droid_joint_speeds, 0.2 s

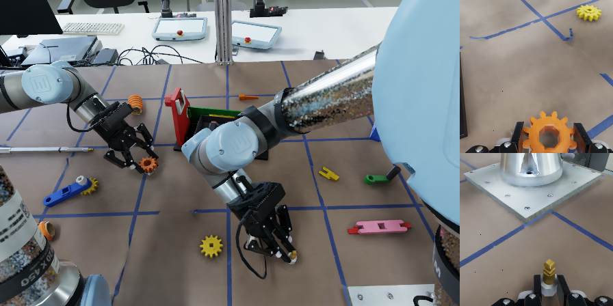R joints 126 -64 112 -86 -100 173, 188 -129 31, -54 -60 -60, -74 67 0, 20. L joints -75 -114 -111 -80 61 -214, 445 222 40, -37 -60 -71, -85 52 1, 52. Camera -16 -11 612, 65 0 -76, -2 -100 -2

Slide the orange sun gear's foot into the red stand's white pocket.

[-0.20, -0.63, 0.50, -0.92, 0.11, -0.86, 1.00, -0.34, 0.41, 0.11, 0.19, 0.31, -0.80, 0.86]
